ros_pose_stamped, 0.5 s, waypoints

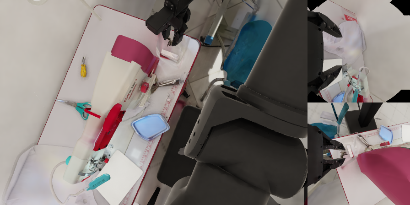R 274 -468 95, 10 32 -94, 95 -31 0, 34. L 272 332 214, 80 -22 -56, -26 -96 0, 108. Camera 96 -239 816, 18 3 -98, -90 -40 -18
right_pose: {position: {x: 0.2737, y: -0.4683, z: 0.0951}, orientation: {x: -0.797, y: -0.580, z: -0.135, w: 0.099}}
right_gripper: {position: 0.0341}
left_pose: {position: {x: 0.2718, y: 0.3323, z: 0.2143}, orientation: {x: 0.876, y: -0.117, z: 0.463, w: 0.063}}
left_gripper: {position: 0.1080}

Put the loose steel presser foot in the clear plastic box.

right_pose: {position: {x: 0.2731, y: -0.4620, z: 0.0531}, orientation: {x: -0.798, y: -0.578, z: -0.136, w: 0.101}}
right_gripper: {position: 0.0000}
